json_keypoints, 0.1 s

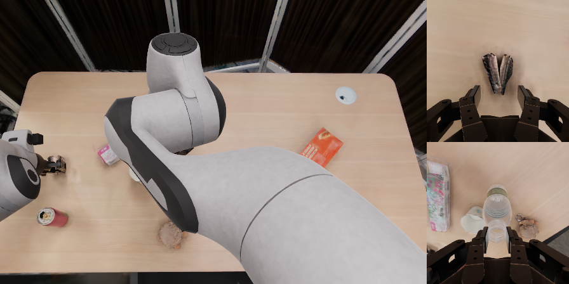R 437 9 239, -15 16 -98, -73 -68 0, 25. L 464 405 36, 15 1 -99, 8 -100 0, 52. Camera 191 -74 890, 37 -4 -93, -7 -100 2
{"right": {"points": [455.1, -9.5, 356.1, 453.4, 24.9, 239.0, 420.3, -6.0, 239.1]}, "left": {"points": [445.9, 403.4, 154.7, 467.0, 368.8, 36.1, 461.2, 440.8, 36.0]}}

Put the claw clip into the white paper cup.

{"right": {"points": [455.3, -9.8, 373.9, 453.4, 24.8, 256.8, 420.3, -6.0, 257.0]}, "left": {"points": [445.7, 404.1, 145.0, 466.5, 373.0, 26.4, 461.4, 437.8, 26.4]}}
